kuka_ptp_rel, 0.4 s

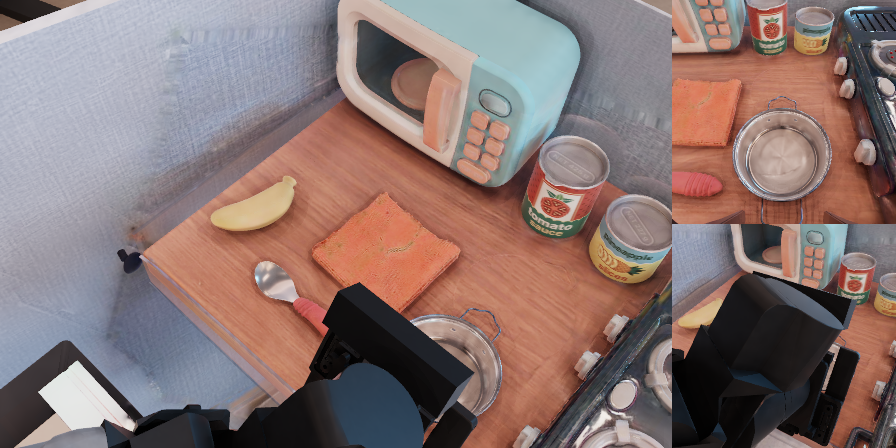R joints -29 37 8 -10 -24 -17, 211 -52 32, 82 1 -58, 0 -100 0, 66. Camera 33 -156 593, 42 40 -81, 68 -73 0

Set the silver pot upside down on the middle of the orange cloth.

PTP_REL {A1 0.59, A2 -0.04, A3 -0.49, A4 1.39, A5 0.72, A6 0.20}
GRIP(66.5)
